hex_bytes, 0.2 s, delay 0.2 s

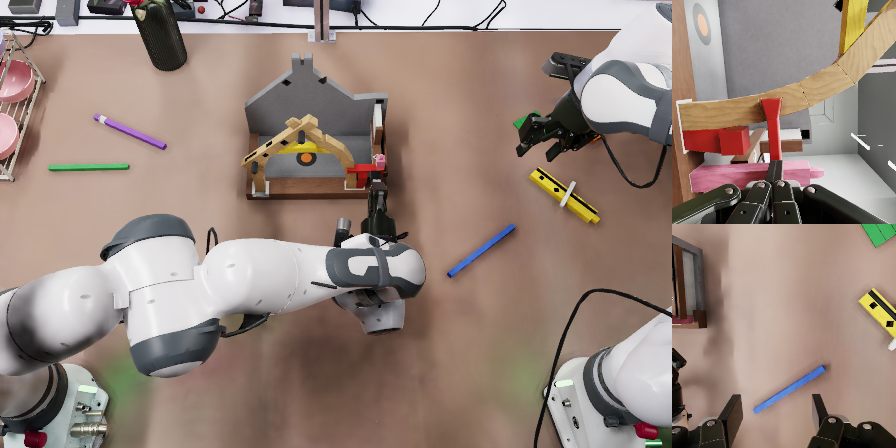R 397 888 603, -25 97 -1, 97 25 3, 61. L 98 1036 639, -2 0 100, 6 -100 0, 0. Camera 1147, 1 89 45, 100 -1 0

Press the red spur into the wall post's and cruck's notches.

8008008008008008004F78008008008067FB7FEFFD
